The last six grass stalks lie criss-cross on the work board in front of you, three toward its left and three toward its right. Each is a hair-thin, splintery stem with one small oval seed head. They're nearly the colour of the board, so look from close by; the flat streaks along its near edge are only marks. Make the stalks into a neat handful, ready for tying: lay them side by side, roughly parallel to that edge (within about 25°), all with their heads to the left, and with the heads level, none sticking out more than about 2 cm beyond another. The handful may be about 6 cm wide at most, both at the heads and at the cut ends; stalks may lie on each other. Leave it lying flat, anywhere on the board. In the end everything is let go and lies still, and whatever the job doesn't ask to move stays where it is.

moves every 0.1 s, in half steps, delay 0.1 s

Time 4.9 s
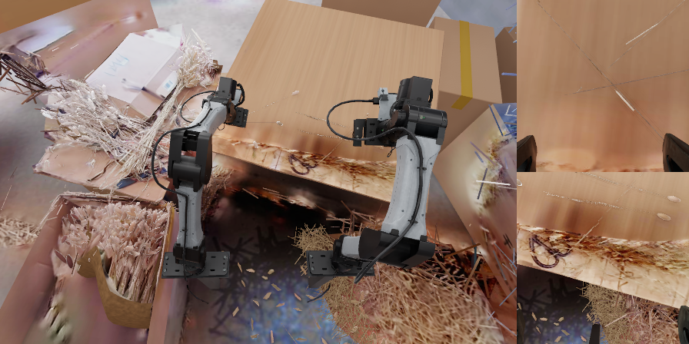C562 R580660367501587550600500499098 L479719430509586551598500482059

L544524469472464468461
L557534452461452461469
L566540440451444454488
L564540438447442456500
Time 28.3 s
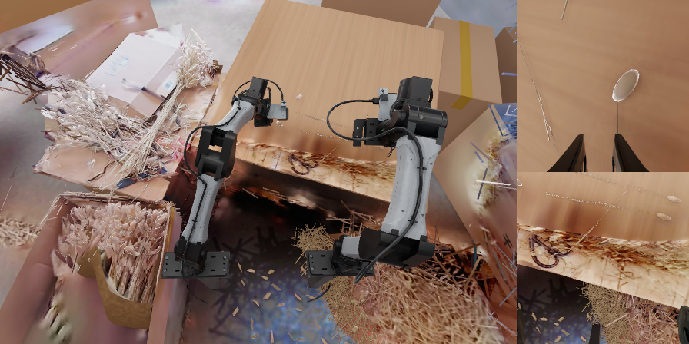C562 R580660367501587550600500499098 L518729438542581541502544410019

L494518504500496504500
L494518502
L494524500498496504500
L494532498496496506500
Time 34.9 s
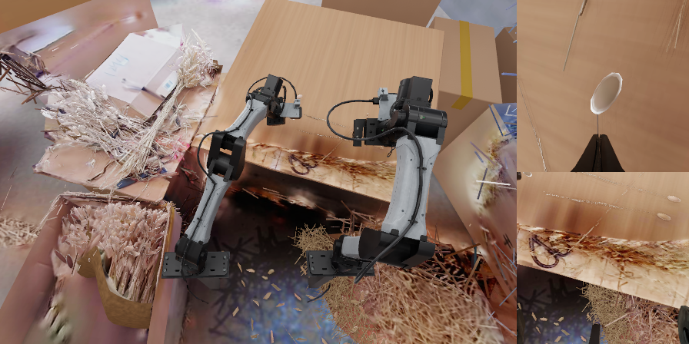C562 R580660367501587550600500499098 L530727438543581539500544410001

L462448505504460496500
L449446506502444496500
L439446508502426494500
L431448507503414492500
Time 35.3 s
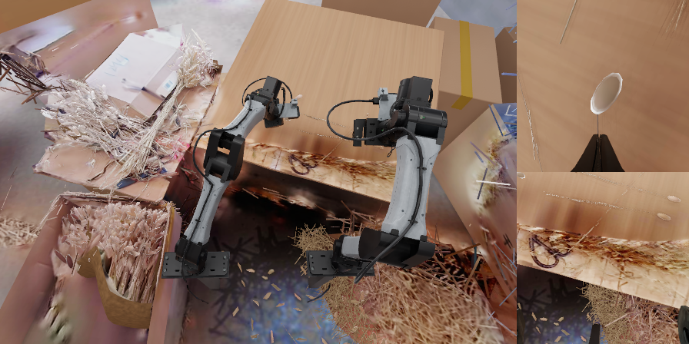C562 R580660367501587550600500499098 L523726436533584543518539410001

L426452503501408490500
L424452503501404488500
L424454503503402486500
L422458497503400486500
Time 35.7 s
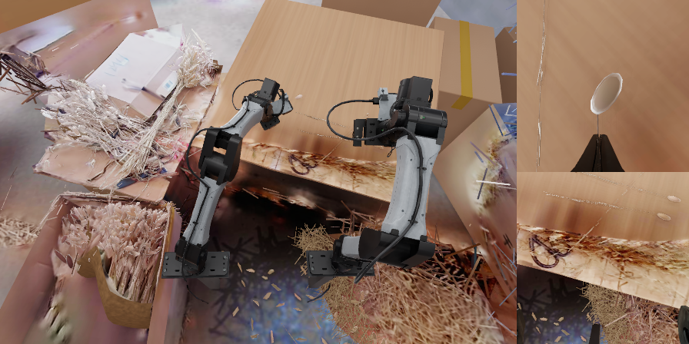C562 R580660367501587550600500499098 L513725435515586550555535424001

L416462490501398486500
L415466484499398486500
L413468480499398486500
L409464482501398486500
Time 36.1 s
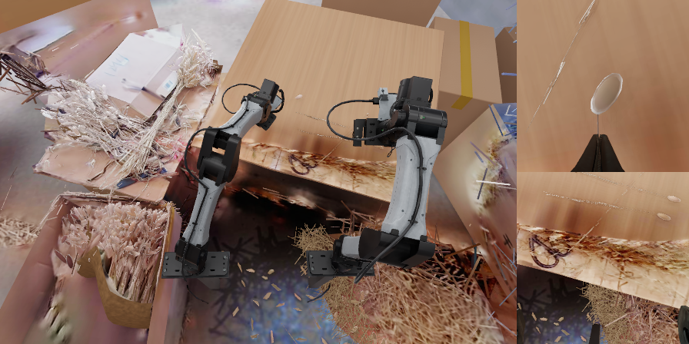C562 R580660367501587550600500499098 L503726432496588548585528456001

L405458485505398486500
L403458487509398487500
L403468481509398489500
L405476477507398488500
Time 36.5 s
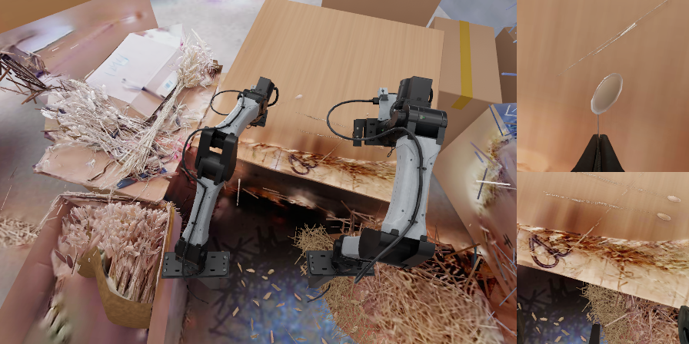C562 R580660367501587550600500499098 L491723430481589542598521500001

L407478477509398491500
L407486475509398491500
L406506469504400494500
L404518463502400494500
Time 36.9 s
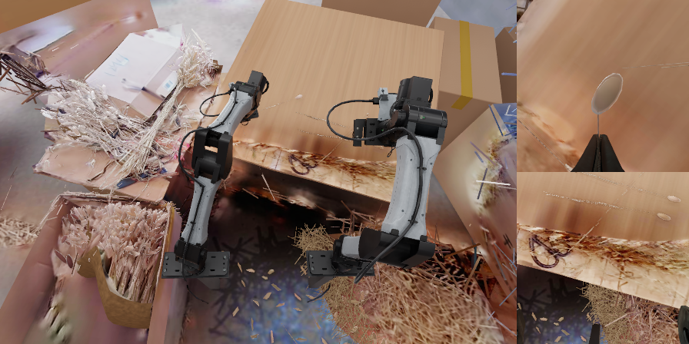C562 R580660367501587550600500499098 L479718429471589536588511546001

L404522463502400496500
L406516463504400498500
L416534468506414502500
L424556467504426504500
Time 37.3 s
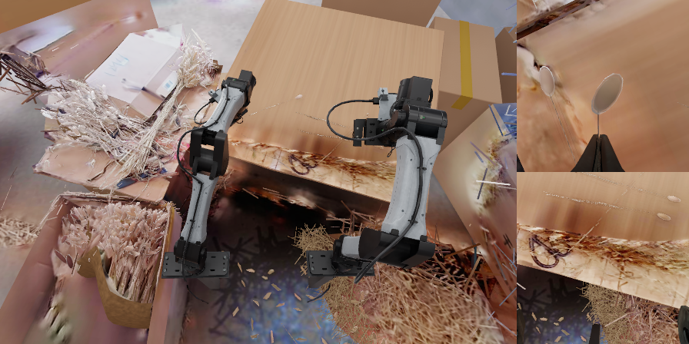C562 R580660367501587550600500499098 L468720426463590524559503581001

L446568470499452508500
L461566479497470508500
L474552492501484510500
L480542497501492510500
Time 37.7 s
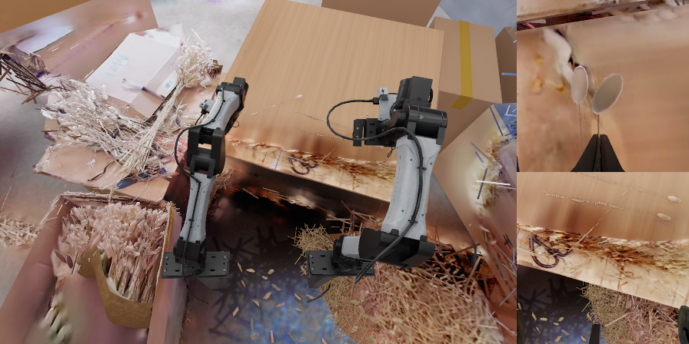C562 R580660367501587550600500499098 L463728422460590516542503591001

L480534497499496510500
L478524496499496510500
L478516496499496510500
L478516494497496512500
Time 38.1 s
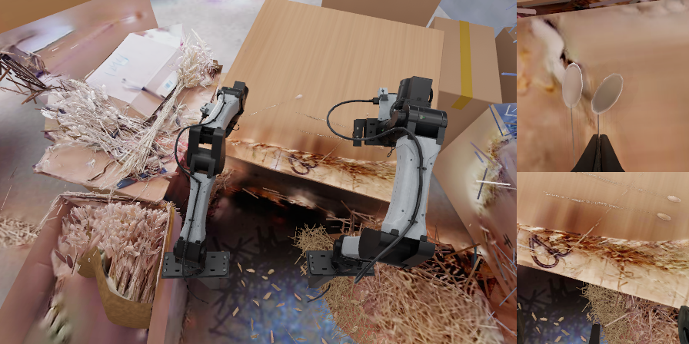C562 R580660367501587550600500499098 L463732422461590517541501591001

L478512492495498512500
L478510492495498512500
L479510490495498512500
L479510490495498512500
L477510490495498512500
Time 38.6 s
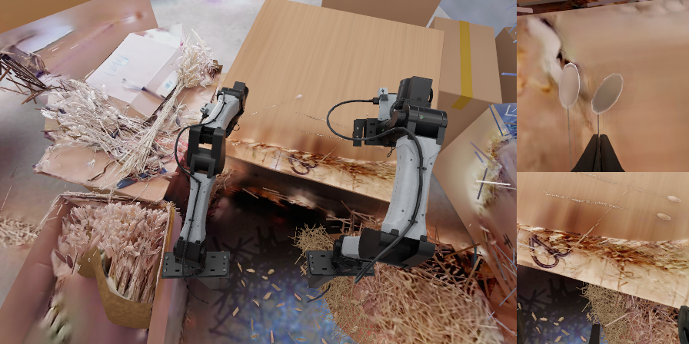C562 R580660367501587550600500499098 L463732423461590517541500591001

L477510490495498512500
L477510488493498512500
L477510488493498512500
L477510488493498512500
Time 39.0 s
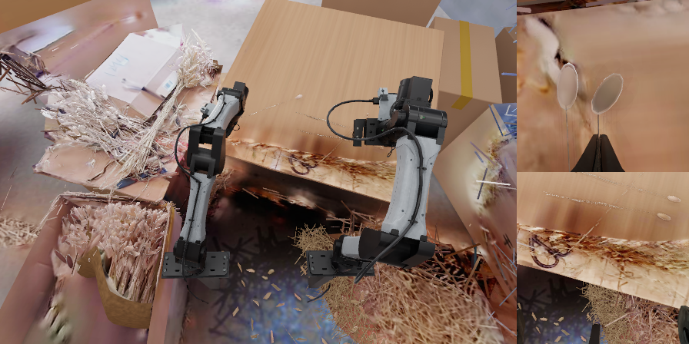C562 R580660367501587550600500499098 L463733423461590518541500591001

L477510488493498512500
L477508488493498512500
L477510488493498512500
L479510488493498512500
L481510489493498510500
L483510489493498510500
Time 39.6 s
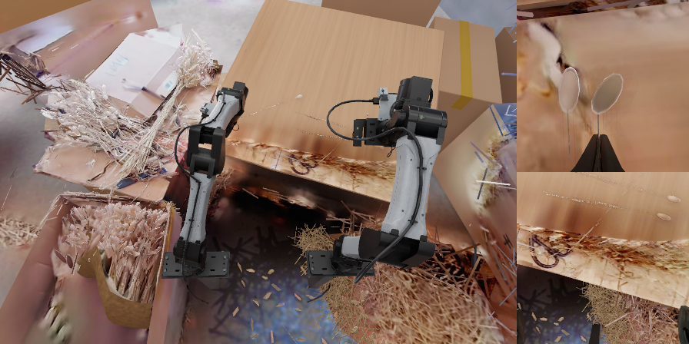C562 R580660367501587550600500499098 L462732423460590518541500591001

L483510487493498510500
L483510487493498510500
L483510487493498508500
L485510487493498508500
L485510489493498508500
L485510489493498508500
L485510487493498508500
L485510489493498508500
L485510489493498508500
L485510489493498508500
L485510487493498508508
L485510487493498508508
L485510489493498508507
L487508489493498508500
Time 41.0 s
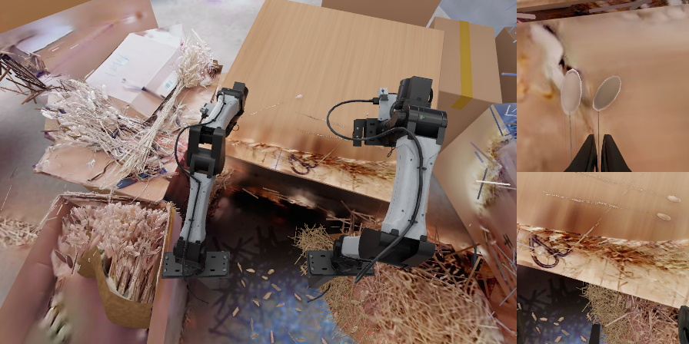C562 R580660367501587550600500499098 L462732423459589517541501591007

L487508489493498508500
L489506491496498506500
L490488495
L490472497500500504500
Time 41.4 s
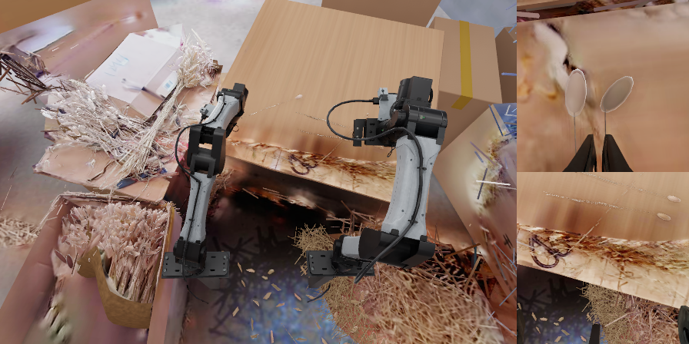C562 R580660367501587550600500499098 L461733422458589516541503591008

L490442499504500504500
L490416501506500504500
L501400510504518500500
L511392517502538494500
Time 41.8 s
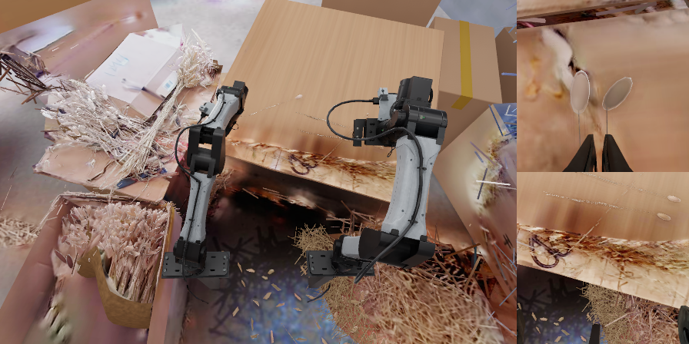C562 R580660367501587550600500499098 L462728423458589517542502591008

L523418520495560490500
L535436522489576485500
L544448533493588483500
L550456538495594484500
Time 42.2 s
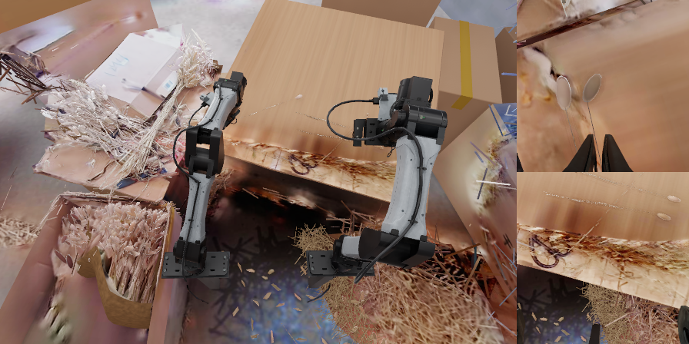C562 R580660367501587550600500499098 L465723426469593522566505575008

L555462538501598484500
L557460542507600484500
L559456546513600485500
L559454548519600485500
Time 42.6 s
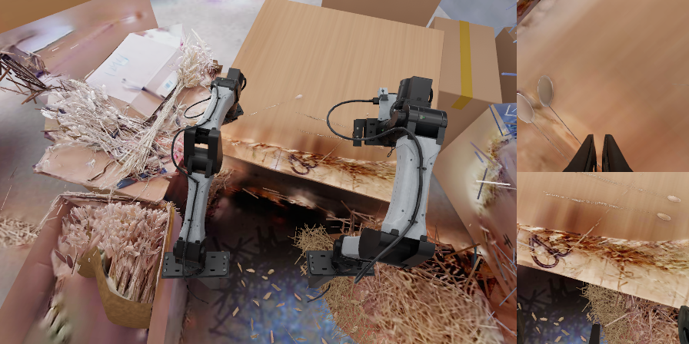C562 R580660367501587550600500499098 L472724431488596526592501538008

L559452548525600486500
L559452548529600488500
L561450548535600490500
L562446552541600491500
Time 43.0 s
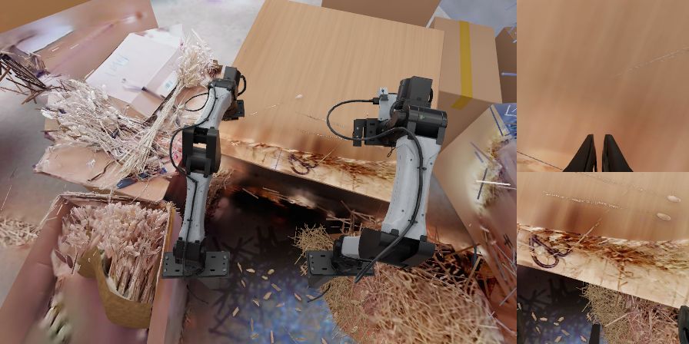C562 R580660367501587550600500499098 L479724436507594532600495494008

L565448551547598491500
L565448551551596492500
L563452550555594494500
L564444553561592494500
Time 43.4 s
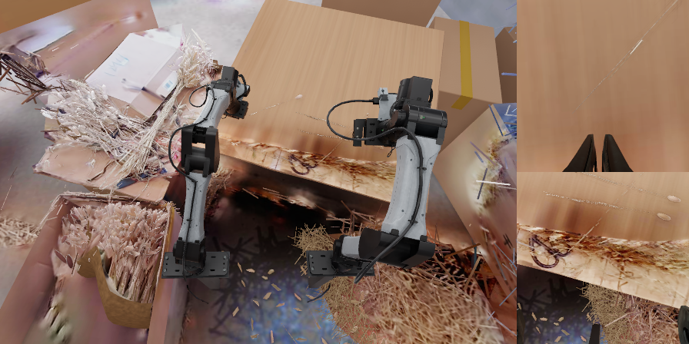C562 R580660367501587550600500499098 L487724441526589538587495452008

L564446555567590495500
L565454551568588497500
L563464548568580499500
L561474546566574499500
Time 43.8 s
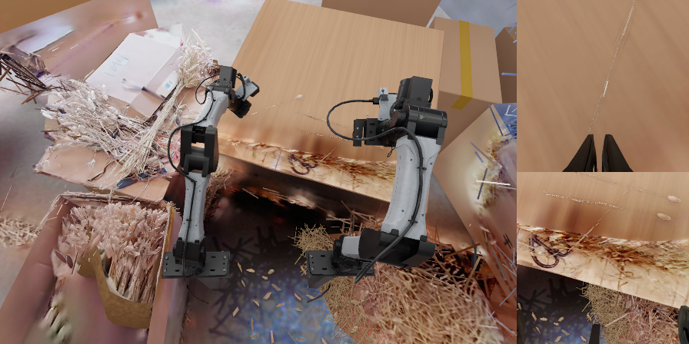C562 R580660367501587550600500499098 L494721446544577546562511422008

L553498542552556498500
L548520535538542497500
L538530527524528496500
L535524522518518495500
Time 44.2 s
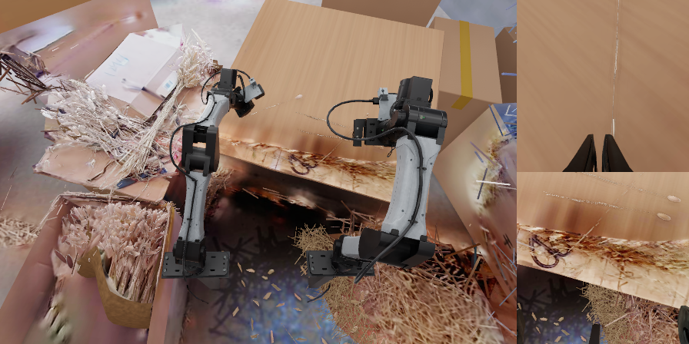C562 R580660367501587550600500499098 L499725450552570548545525414008

L533502520517514493500
L531484520517510493500
L527476518517510491500
L525474516515510493500
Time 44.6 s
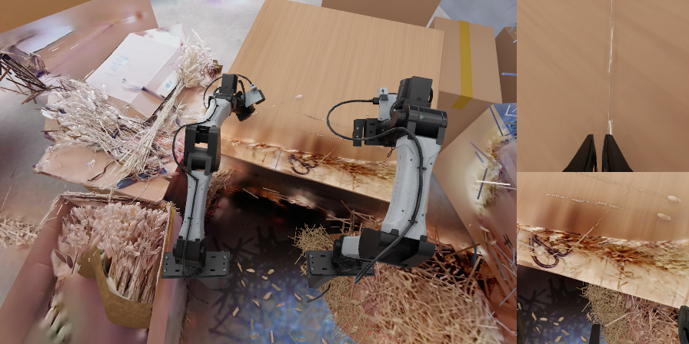C562 R580660367501587550600500499098 L499729451553570548544526414008

L525474514515510493500
L525476512513510493500
L525478510513510493500
L525478510511510493500
L523478510511510493500
L523480510511510493500
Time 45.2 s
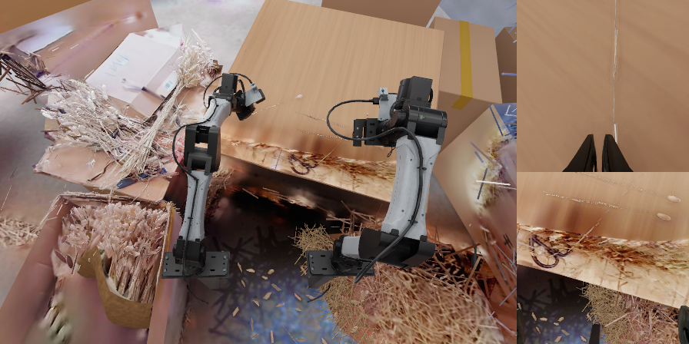C562 R580660367501587550600500499098 L499728452553569549544527414008

L524480508511508493500
L524482508511508493500
L524482508511508493500
L524484506509510493500
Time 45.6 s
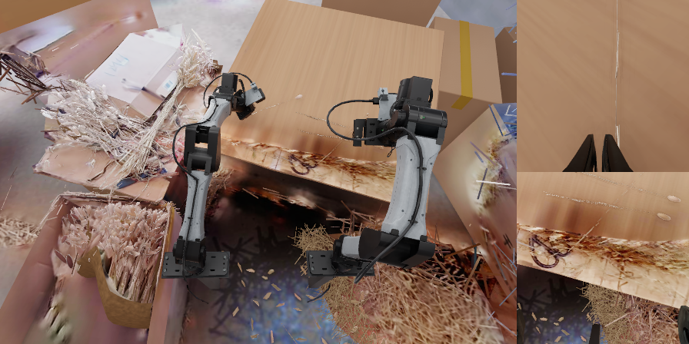C562 R580660367501587550600500499098 L500728452553569550544528415008

L524484506509510493500
L524484504508508495500
L522484506508508495500
L522484506508508495500
L522484506508508495500
L522484506508508495500
L522484504508508495500
L522486506508508495500
L520488503506508494500
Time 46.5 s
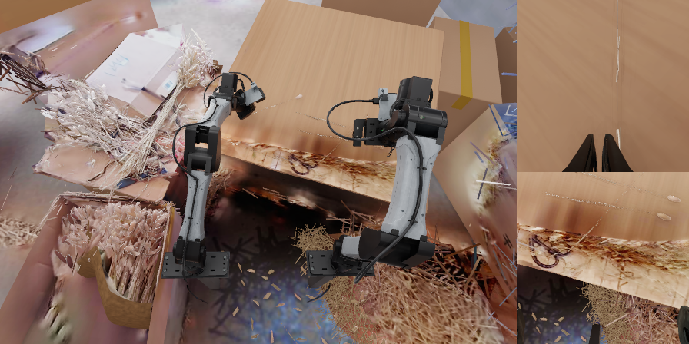C562 R580660367501587550600500499098 L500727453554567550543529414008

L516490503504506496500
L514490503504506496500
L514492503504504496500
L512492501504504496500
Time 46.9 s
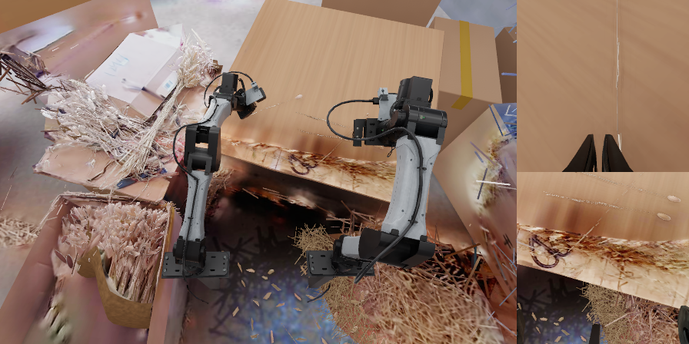C562 R580660367501587550600500499098 L501727453555567550543529414008

L512494501504504496500
L512494501504504498500
L512496499
L512496499
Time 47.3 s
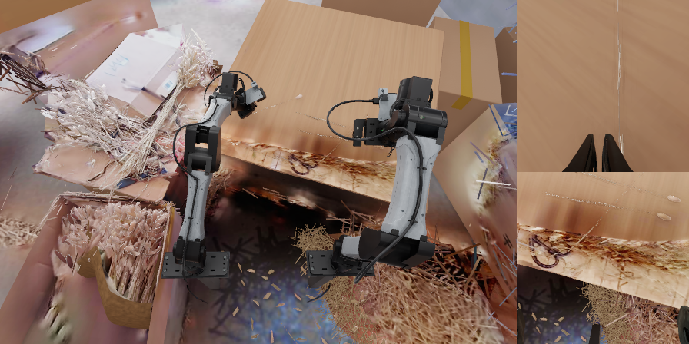C562 R580660367501587550600500499098 L501726453555566550543530414008

L512496499
L512502497502506498512
L512508497500506498512
L512510495500506498507
L512514495500506498500
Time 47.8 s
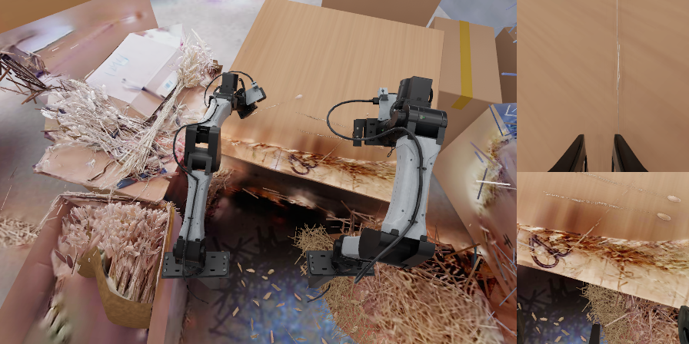C562 R580660367501587550600500499098 L501727453556566550542529414019

L515516493498506498500
L515516493498506498500
L513522493498506498500
L513524493498506498500
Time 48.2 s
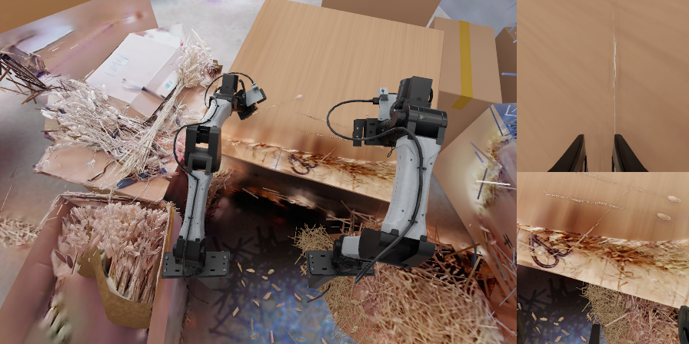C562 R580660367501587550600500499098 L501729453556567549541529414019

L513520493498506498500
L513520493498506498500
L513522493498506498500
L513520493
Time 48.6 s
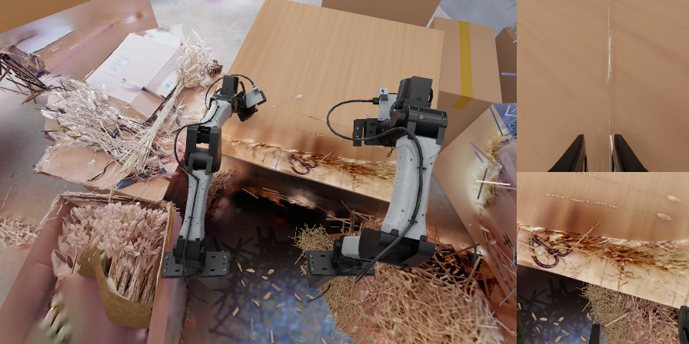C562 R580660367501587550600500499098 L501731452556567548541528413019

L511522493498504498500
L511522493
L511524493496504498500
L511528491496504500500
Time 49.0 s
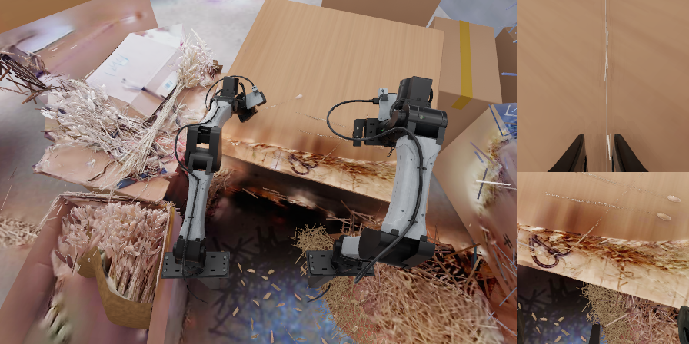C562 R580660367501587550600500499098 L501732452556568548541527413019

L511530491494504500500
L511522493
L511518493
L511524491
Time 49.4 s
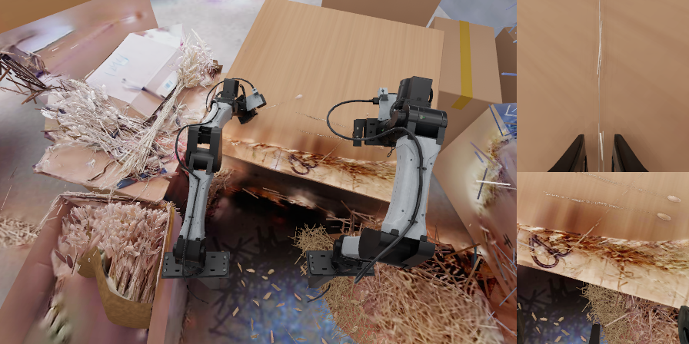C562 R580660367501587550600500499098 L502735452556568547540526412019

L511526491496504500500
L509532489494504500500
L500500500500500500500
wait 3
L498524500496500502493
L494548502492500501493
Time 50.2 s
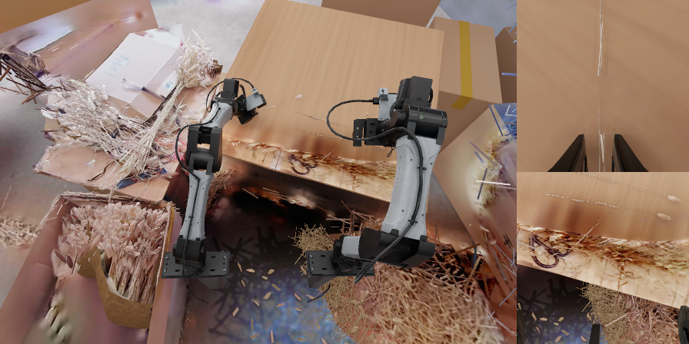C562 R580660367501587550600500499098 L502735452556568547540527412017

L491548507492500501490
L488546505490500501492
L488548495488500503494
L489546487488500505500
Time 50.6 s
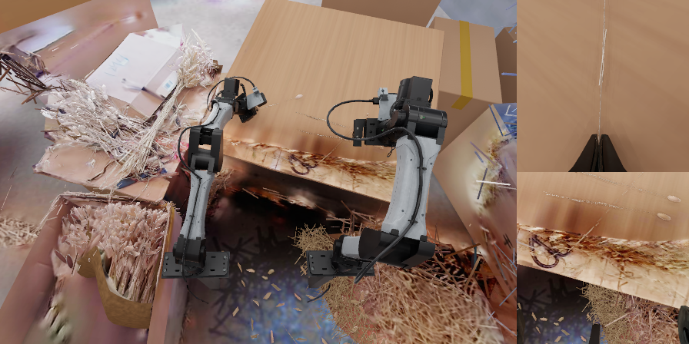C562 R580660367501587550600500499098 L503735455558566548540528413002

L487546483486498505500
L487546483486498503500
L487546483486498503500
L487546483486498503500
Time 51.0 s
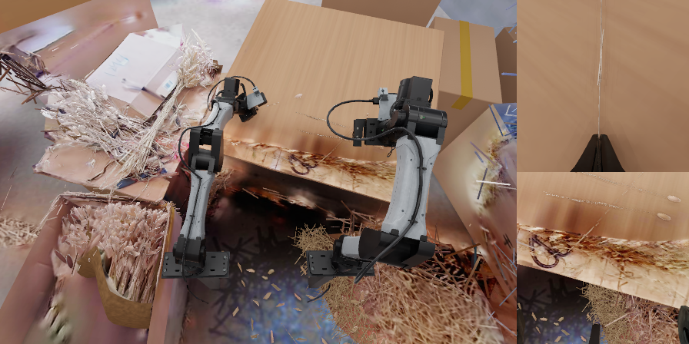C562 R580660367501587550600500499098 L503735455558566548539529413002

L487544483486498503500
L487546483486498503500
L487524487490498503500
L489500491494498502500
L489490491492498503500
L489480489492496503500
L487452489494496504500
L485428491496496504500
L477410488496496504500
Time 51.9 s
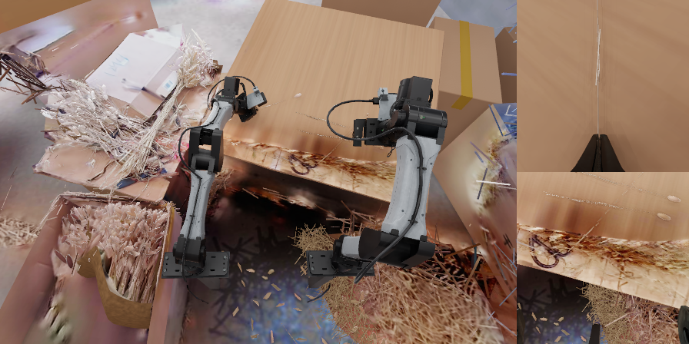C562 R580660367501587550600500499098 L502735454557568545539526412001

L473396490
L470396492
L470396496508498501500
L476408500510498501500
